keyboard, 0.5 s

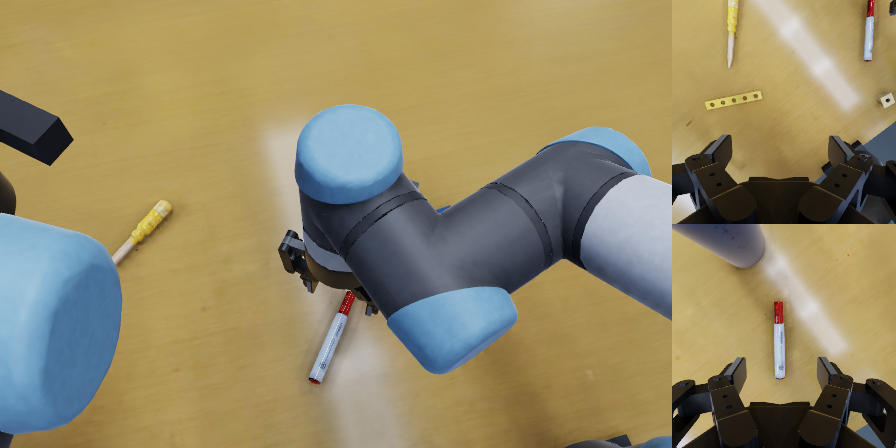R 7 621 228, 0 100 0, 92 0 -39, 63. L -260 458 184, 0 100 -2, 89 -1 -46, 85. Camera 772, 0 89 46, 100 0 0

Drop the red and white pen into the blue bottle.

R> f14 x2
